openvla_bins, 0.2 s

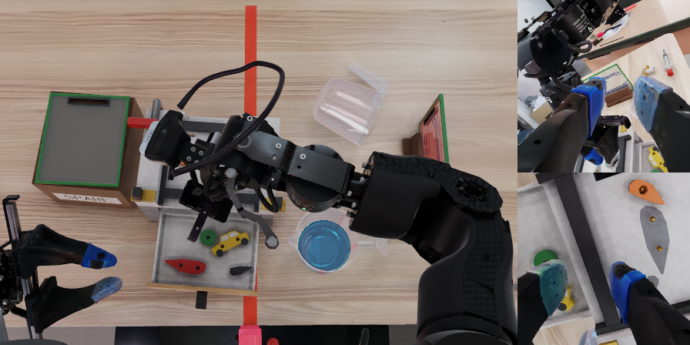R -70 20 777, -28 19 94, 38 -88 29, 27. L -141 97 569, 100 -7 1, 6 95 30, 20. Camera 896, 0 -29 -96

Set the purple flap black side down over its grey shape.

135 143 125 128 114 102 71 128 128 128 128 128 128 53
